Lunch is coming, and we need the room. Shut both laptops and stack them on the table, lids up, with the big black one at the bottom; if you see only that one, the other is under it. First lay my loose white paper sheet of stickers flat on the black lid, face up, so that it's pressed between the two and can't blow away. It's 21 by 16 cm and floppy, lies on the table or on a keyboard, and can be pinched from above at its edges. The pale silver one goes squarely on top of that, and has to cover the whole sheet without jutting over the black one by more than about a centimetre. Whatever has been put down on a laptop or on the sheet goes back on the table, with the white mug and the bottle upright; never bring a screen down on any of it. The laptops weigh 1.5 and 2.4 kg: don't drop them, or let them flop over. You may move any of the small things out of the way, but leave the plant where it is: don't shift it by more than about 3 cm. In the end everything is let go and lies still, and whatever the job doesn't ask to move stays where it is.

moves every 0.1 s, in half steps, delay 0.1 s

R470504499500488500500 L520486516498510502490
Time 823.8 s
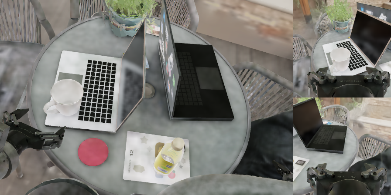C554 R640670335484557581598498521103e626634188 L474670349529556578594500465102e455627200

R438506498500476502500 L541474530496520504490
R399514498500460502500 L568452554497532506474
R375518496502450502500e584478518 L585440566495538509479e331466643
R363518495502446504500e596484535 L591434571495542511468e299390682
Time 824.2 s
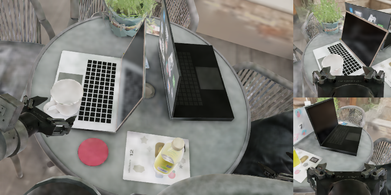C554 R624672336466556576591498541103e632633190 L485664356540560570586501450082e441626213

R361520492500444504500 L587446566491544513478
R363518495500444504500 L583454568491542513467
R365518497502444502500 L582452576493540513477
R367516497502446502500 L588464576493540513472
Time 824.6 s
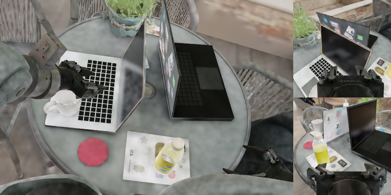C554 R591676335435554554564500577103e652634205 L509650371557567547562502422040e412595261

R367516495502448504500 L590476578495538513482
R397512498502458502495 L592494573493536513477
R426508499502470502495 L595504571493536511485
R464504502502486500500 L591516569493534509481
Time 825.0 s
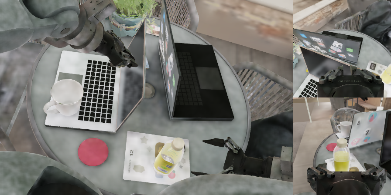C554 R570679334421552534539500592100e662641223 L529647382563573528539502408016e417564298

R490502501 L587524568495530509487
L568548556497522506495
L552564543498514504500
L531566529496508504500
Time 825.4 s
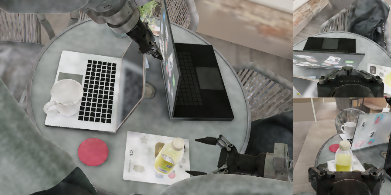C554 R567679334420552531536499593098e662643227 L547654392563577512519500402000e438555324

L528552521498506502500
L512528517
L501510506
L498498504
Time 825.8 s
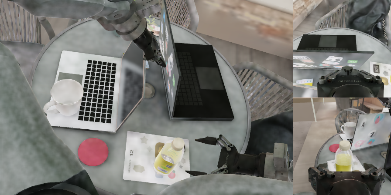C554 R567679334420552531536499593098e662643227 L551663395562578508515498401000e445559332

hold
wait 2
R486512503 L521494506
R471524507 L541490508
R459530510 L555490505
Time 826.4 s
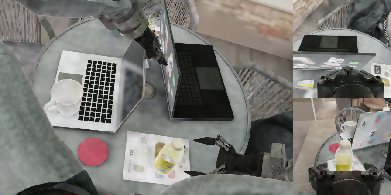C554 R566681335420552531536499593098e661644228 L554662396562578509516499401000e447559333

R455534514 L553494505
R461530514 L569494507
R469524511 L587494508
R477518508 L595504509
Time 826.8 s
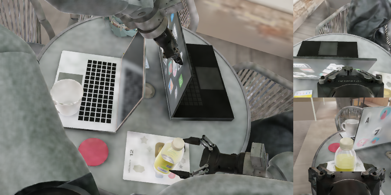C554 R558687337420552531536499593098e657650232 L566661397562578509516499401000e455559338

R482512506 L597512511
R490506505498500502460 L595526511
R496502502498500502460 L594534511
R500500502500500500460 L587544510
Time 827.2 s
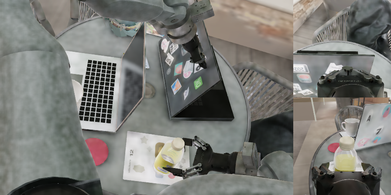C554 R555690338420552531536500593079e655652233 L587665399562578509515499401000e470563345

R500498500500500500476 L583552510
R498498500500500500487 L575562511
R498498500500500500487 L569568511
R500490500500500500488 L551562511
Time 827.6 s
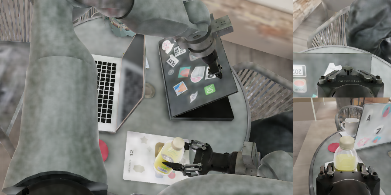C554 R555690338420552530536500593058e655652234 L604676400562578508515499401000e485573350

R500482500 L539554510
R500472502 L527546511
R500468502 L523542508
R500468502 L511524505
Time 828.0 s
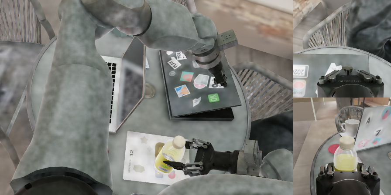C554 R555687338420552530536501593058e655652234 L612687402562578509515499401000e495581352

R500470502 L502508502
R500482502
R500492502
hold
